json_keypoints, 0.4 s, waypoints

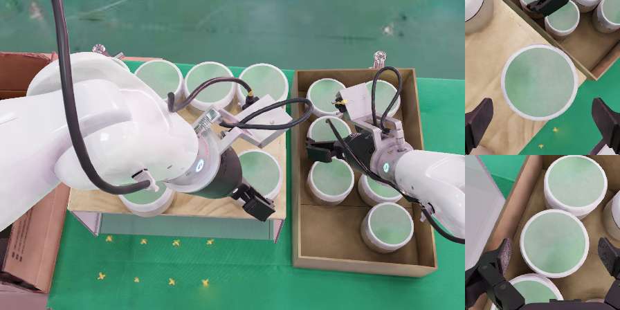R 661 -150 81, 57 22 -79, 36 -93 0, 96. L 494 16 255, 24 -28 -93, -74 -67 0, 96. Camera 235 28 969, 39 1 -92, 4 -100 0
{"right": {"points": [593.0, -176.6, 176.0, 640.5, -96.0, 80.9, 682.3, -204.5, 81.0]}, "left": {"points": [464.9, 49.6, 366.8, 450.8, -22.6, 255.5, 537.4, 55.2, 255.0]}}

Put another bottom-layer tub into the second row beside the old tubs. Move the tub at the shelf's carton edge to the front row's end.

{"right": {"points": [600.4, -175.3, 146.6, 648.1, -94.7, 51.8, 689.8, -203.2, 51.7]}, "left": {"points": [481.5, 32.0, 338.0, 467.9, -40.0, 226.6, 554.3, 37.9, 226.4]}}
